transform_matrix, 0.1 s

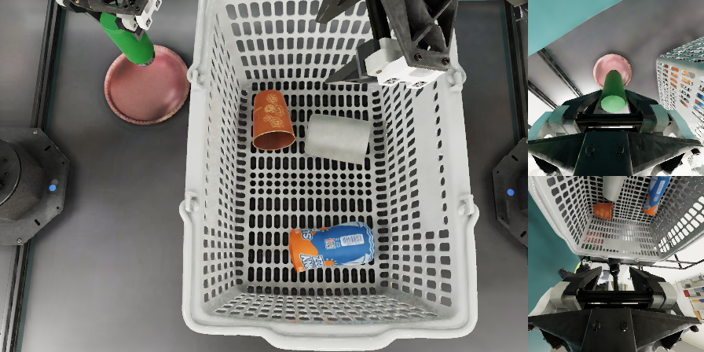R 66 -50 391, -7 46 -88, -99 -16 0, 61. L 214 237 180, 2 -6 -100, -37 -93 5, 48. Camera -162 9 794, 24 2 -97, 2 -100 -1
right matrix: 0.142 -0.987 -0.071 0.066 -0.872 -0.159 0.464 -0.050 -0.469 -0.004 -0.883 0.391; gripper: 0.061
left matrix: 0.930 -0.366 0.022 0.214 -0.364 -0.929 -0.060 0.237 0.043 0.048 -0.998 0.180; gripper: 0.048

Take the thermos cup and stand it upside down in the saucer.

right matrix: 0.142 -0.987 -0.071 0.066 -0.872 -0.159 0.464 -0.050 -0.469 -0.003 -0.883 0.391
left matrix: 0.935 -0.355 0.015 0.210 -0.354 -0.935 -0.026 0.240 0.023 0.019 -1.000 0.161; gripper: 0.005
